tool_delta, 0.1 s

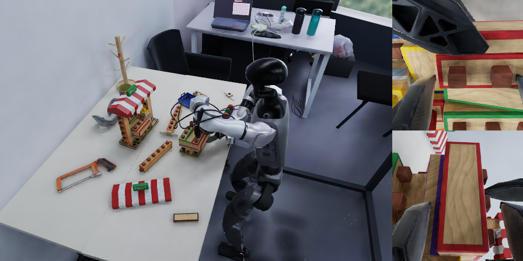R 49 892 874, -80 0 -61, 1 -100 -1, 49. L 22 862 878, -1 100 1, -39 0 -92, 57. Camera 972, 0 70 72, 100 0 0

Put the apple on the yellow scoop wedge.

R499500480501500500501 L498502482500498500501
